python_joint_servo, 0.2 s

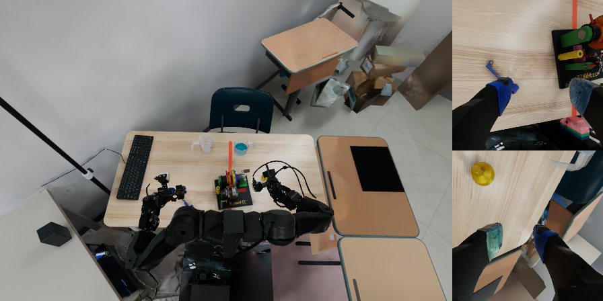R joints 32 60 -70 104 -22 22 -37, 332 -193 160, 71 2 -70, 65 37 67, 29. L joints 44 -47 -33 118 -79 -2 53, 219 242 210, 57 -34 -75, -1 -91 41, 54. Camera -172 31 1268, 50 0 -87, 3 -100 2
right.servo_j([0.560, 1.041, -1.223, 1.813, -0.391, 0.385, -0.641])
right.gripper.move(0.029)
left.servo_j([0.765, -0.815, -0.584, 2.065, -1.375, -0.028, 0.923])
left.gripper.move(0.054)

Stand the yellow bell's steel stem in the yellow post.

right.servo_j([0.537, 0.988, -1.252, 1.717, -0.440, 0.325, -0.611])
left.gripper.move(0.055)
